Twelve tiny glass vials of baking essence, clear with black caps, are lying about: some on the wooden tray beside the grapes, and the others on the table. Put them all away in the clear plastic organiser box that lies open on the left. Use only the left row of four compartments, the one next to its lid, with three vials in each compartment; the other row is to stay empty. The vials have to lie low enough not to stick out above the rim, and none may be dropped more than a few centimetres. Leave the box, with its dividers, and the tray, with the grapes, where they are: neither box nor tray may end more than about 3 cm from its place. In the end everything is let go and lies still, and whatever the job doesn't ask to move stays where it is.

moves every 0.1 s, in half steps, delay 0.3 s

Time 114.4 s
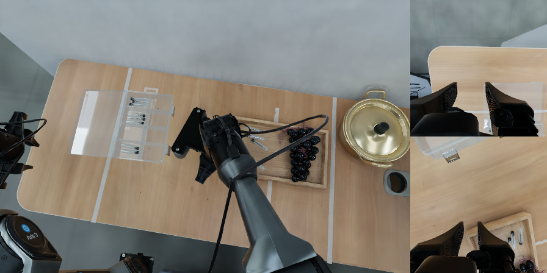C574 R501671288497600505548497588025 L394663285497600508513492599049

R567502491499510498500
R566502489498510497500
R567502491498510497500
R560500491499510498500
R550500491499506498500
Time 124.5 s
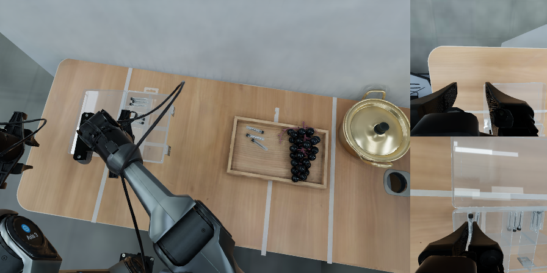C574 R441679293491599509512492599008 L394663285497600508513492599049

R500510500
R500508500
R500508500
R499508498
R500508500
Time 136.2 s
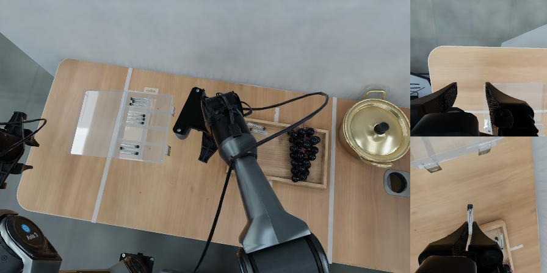C574 R499668301497599511541491591008 L394663285497600508513492599049

R436506504500494503500
R435508503500494503500
R428508503500492503500
R416510507502492503500
R434510504502494503500
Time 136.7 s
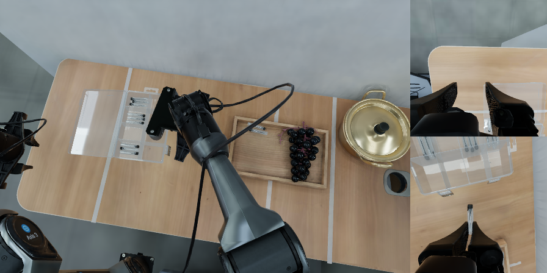C574 R485667302494599514535489593008 L394663285497600508513492599049

R434510504502494503500
R426510504501492504500
R416510507501492504500
R437510502500494503500
R434510501500494503500
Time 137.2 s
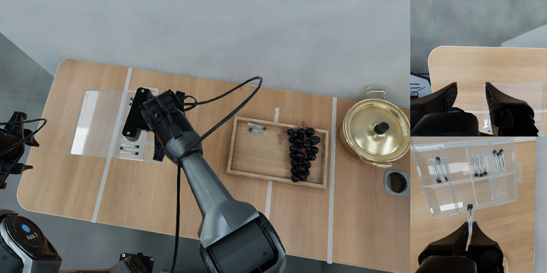C574 R471668303492598515530488595008 L394663285497600508513492599049

R428510503501492502500
R429510505502492503500
R431512501502488503500
R438512500501486502500
R454516501502484499500
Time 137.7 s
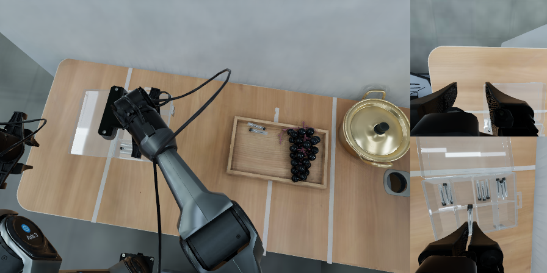C574 R457668304488598517524486596008 L394663285497600508513492599049

R467520499500482497500
R482528499498486497500
R492534499498492497500
R496538498495498496500
R496540498495500496500
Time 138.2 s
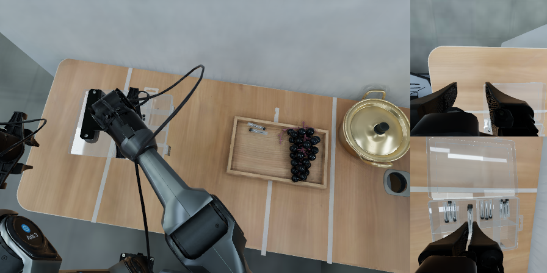C574 R446670304486598517513484598008 L394663285497600508513492599049

R496540498495500496500
R496534498
R494528499497500500500
R494524499497500500500
R494524502
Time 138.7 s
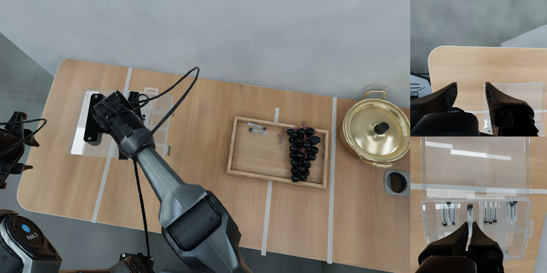C574 R446676304489598514512487598008 L394663285497600508513492599049

R494524502
R494520502497500500500
R494516502498500501506
R493512500498500501506
R496510498
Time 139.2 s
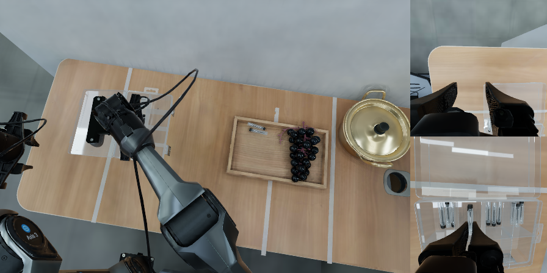C574 R447680304490599512512489599008 L394663285497600508513492599049

R496510498
R496508498
R496508498
R497508500
R497506500
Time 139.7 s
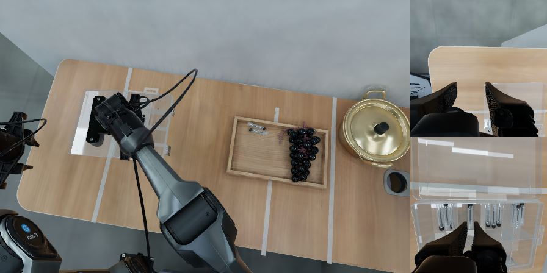C574 R446680304490599512512489599013 L394663285497600508513492599049

hold
hold
hold
R498482501504498502500
R498466501505498504500
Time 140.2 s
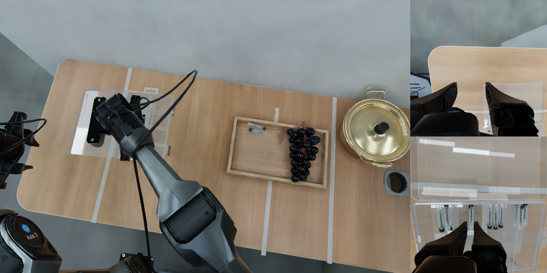C574 R446681304490599511512490599013 L394663285497600508513492599049

R498446501509500506500
R500430500510500507500
R514448499508502504500
R527470500
R554490500500504497513
R578498502498506494513
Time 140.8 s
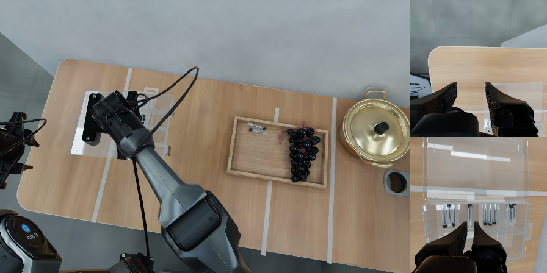C574 R445674304487598515512486598013 L394663285497600508513492599049

R575498507499506496506
R581494510499506496500
R586494509499504496500
R589494507498504494500
R595496508498504494500
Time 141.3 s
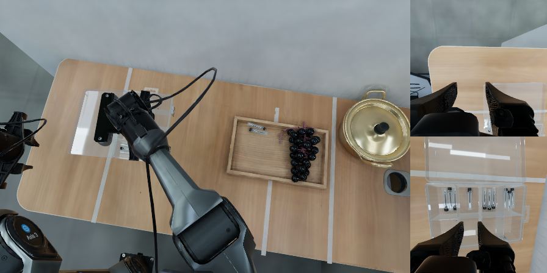C574 R456672303489598515513487598025 L394663285497600508513492599049

R596496507498504494500
R594496506498504494500
R595496505498504494500
R597496504498504494500
R594496503496502495500
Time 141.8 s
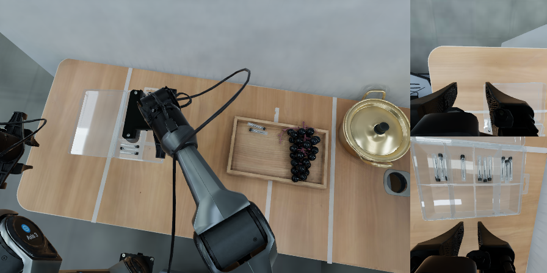C574 R471672304492599513515488598025 L394663285497600508513492599049

R596496502496502495500
R597498501495502494500
R593498499495504494500
R595498498495504494500
R596498497494504495500
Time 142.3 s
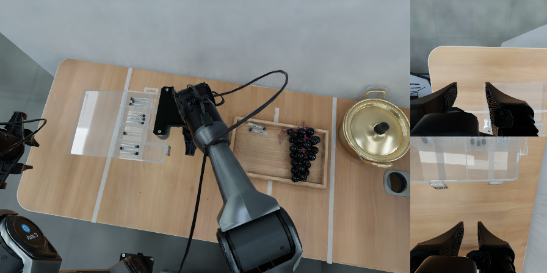C574 R491671306495599511516490598025 L394663285497600508513492599049

R595500495494504495500
R597500494492504496500
R599500493492502496500
R595498490491502494500
R591498488492502496500
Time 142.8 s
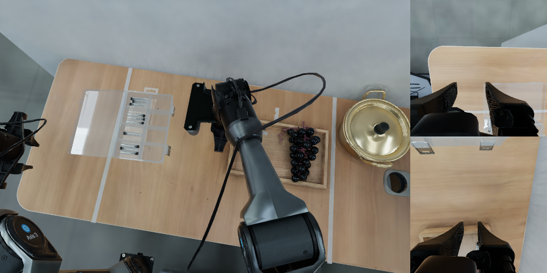C574 R508671308497600509519491598025 L394663285497600508513492599049

R581498488490502497500
R570498491492502496500
R559498492493502498500
R550500493493502498500
R537502493493502498500
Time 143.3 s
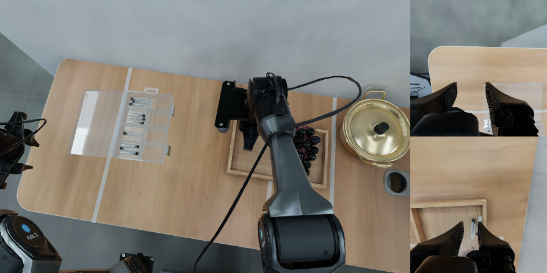C574 R523671308498600506520494598025 L394663285497600508513492599049

R529508492494502499500
R520514490494502499500
R520518490496504498500
R517522490494504499500
R519524489494506499500
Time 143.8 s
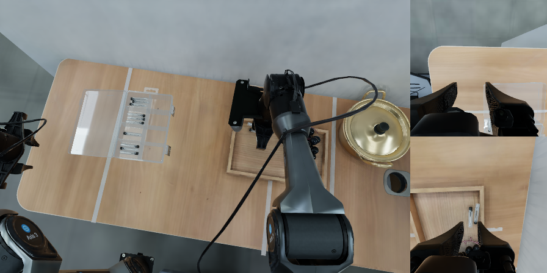C574 R529671308498600505521496598025 L394663285497600508513492599049

R520524490496506498500
R517520493496504498500
R514514492
R511510492
R511506492
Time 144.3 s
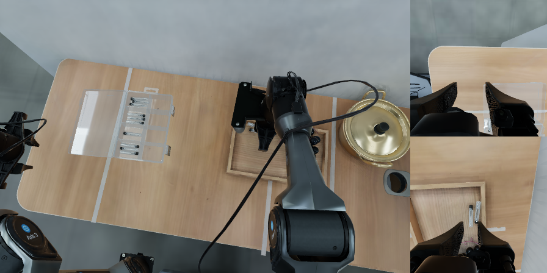C574 R531674307498600503522497598025 L394663285497600508513492599049

R511506492
R511506492
R510506493
R508504494
R505502496
hold
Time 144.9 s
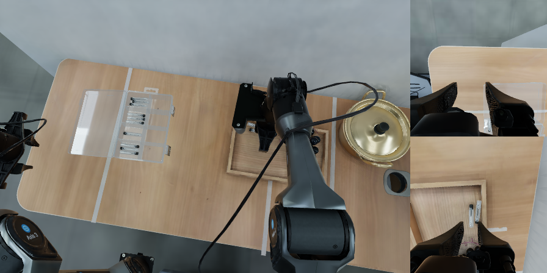C574 R532675307498600503523498597025 L394663285497600508513492599049

hold
hold
hold
R515506497500500500489
R531514492500500500489
R543518491500500500494
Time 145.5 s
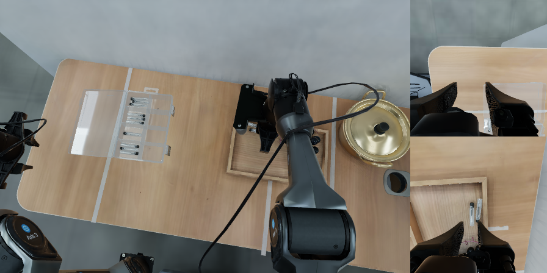C574 R532675306499600502523498597025 L394663285497600508513492599049

R546520491
R529518496
R513520501
R500520503
R494520505
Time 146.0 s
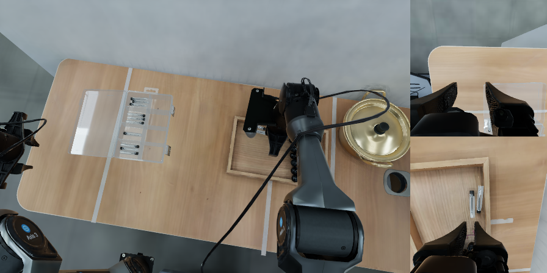C574 R539678305499600501525499597015 L394663285497600508513492599049

R491516504
R486512505
R478506506
R470504510
R461502511
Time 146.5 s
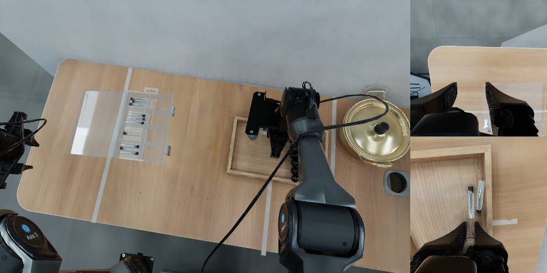C574 R540682304499600501525499597015 L394663285497600508513492599049

R458500513
R469498512
R480498510
R489500508
R492504506
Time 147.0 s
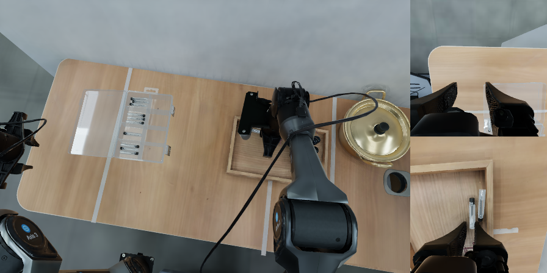C574 R535683305499600501524499597015 L394663285497600508513492599049

R492504506
R492504506
R492504506503498500491
R492504506503498500491
R492504503
R494504502
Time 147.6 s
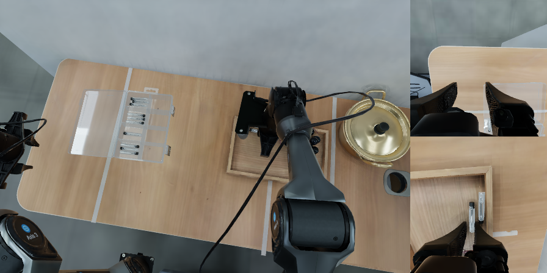C574 R534683306499600502524499597012 L394663285497600508513492599049

R494504502
R494504502
R496502501
R497500500
R499482498
R499466498
R499440498
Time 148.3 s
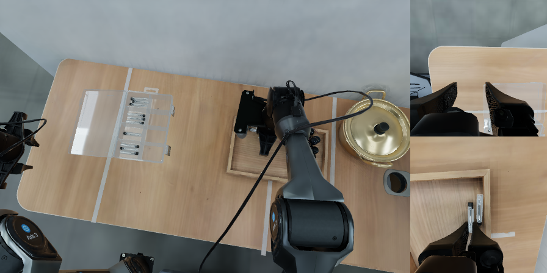C574 R534683306499600503523497597008 L394663285497600508513492599049

R503416500
R504426499
R503450498
R503472498
R503478498
R503478498
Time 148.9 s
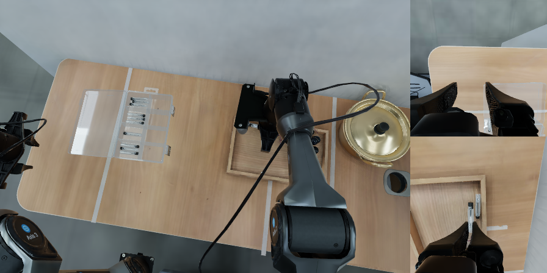C574 R533676307500600503523498597008 L394663285497600508513492599049

R504480499
R504482499
R503488500
R502494499
hold
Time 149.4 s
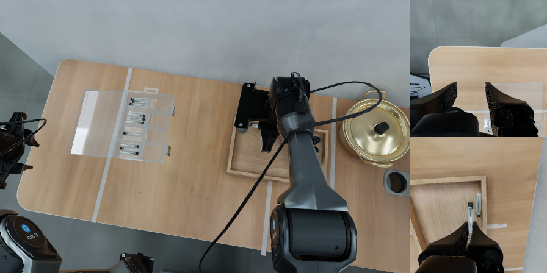C574 R533674307500600502523498597008 L394663285497600508513492599049

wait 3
R477498499
R456496500503498500500
R432494498504496502500
R414494498504496502500
R417496498504498502500
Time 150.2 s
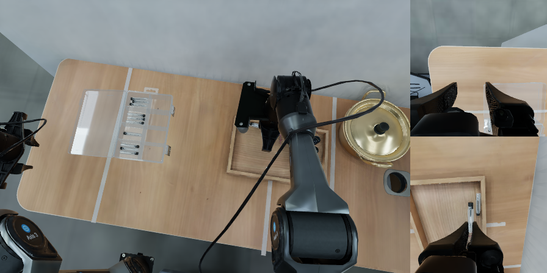C574 R532672307500600503523497597008 L394663285497600508513492599049

R416496497505498504500
R414496498507498502500
R410496499507498502500
R437500502
R438498503505500504500
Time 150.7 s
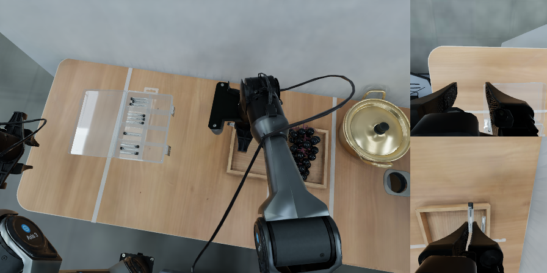C574 R515670306498600506520495598008 L394663285497600508513492599049

R430496506508500504500
R416494507508500504500
R433496507507500502500
R433500507505500504500
R428504506505498504500
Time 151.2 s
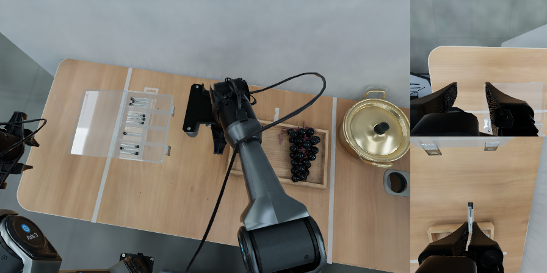C574 R500669305497600508518492598008 L394663285497600508513492599049

R416506504506498505500
R405506502506498505500
R404508503506498505500
R405508505505498506500
R405508505505498506500
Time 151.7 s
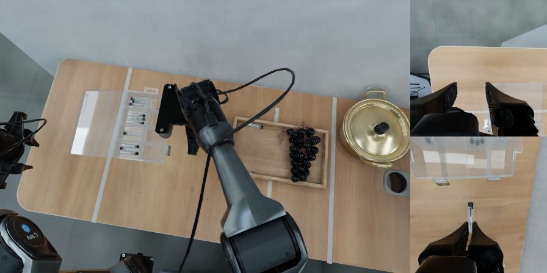C574 R487667305495599511517490598008 L394663285497600508513492599049

R406508504505498506500
R406508500504498505500
R407510498502498506500
R406510497502498506500
R422510498
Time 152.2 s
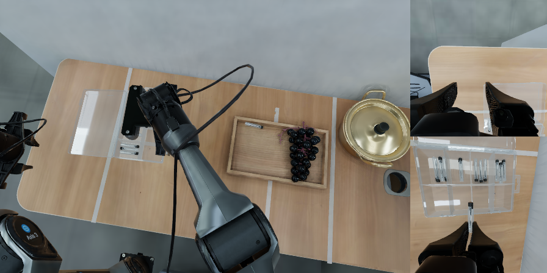C574 R468668305491598515515486598008 L394663285497600508513492599049

R430510496501498504500
R439510498502498503500
R452514498
R464520499500496500500
R482528499
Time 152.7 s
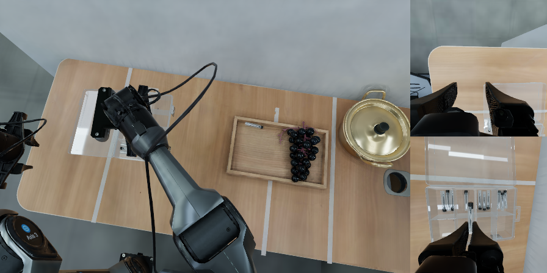C574 R452668305487598517513485598008 L394663285497600508513492599049

R493532500496498498500
R496536501495500496500
R496536501
R496532501496500498500
R496528501
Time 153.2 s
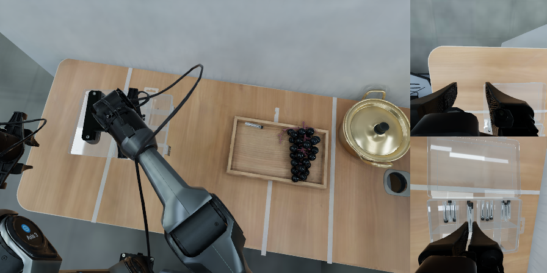C574 R447671304486598516512485598008 L394663285497600508513492599049

R496526501498500497500
R496524501
R496522501
R497520502499500498500
R497520502499500498505
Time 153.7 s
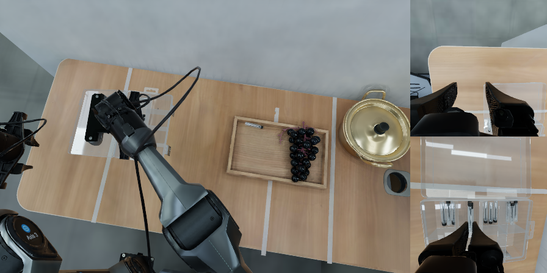C574 R447677304489598514512488599008 L394663285497600508513492599049

R498518501499500498505
R500518500
R498512501
R498510501
R497510500
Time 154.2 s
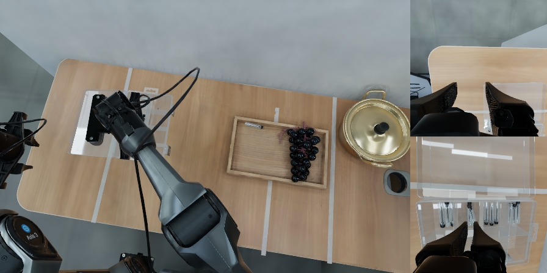C574 R446678304489599513512488599012 L394663285497600508513492599049

R498508501
R498504501
hold
hold
hold
